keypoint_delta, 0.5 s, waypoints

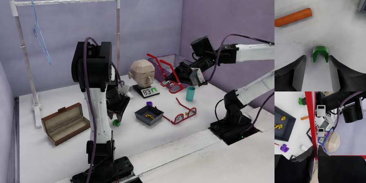R 140 383 779, -85 46 -25, -48 -87 4, 4. L -93 572 770, 19 91 38, 89 -1 -45, 43. Camera 610, 0 49 87, 100 -1 0

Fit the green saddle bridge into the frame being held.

R500500500498496500502504500 L501507494502501494494502498
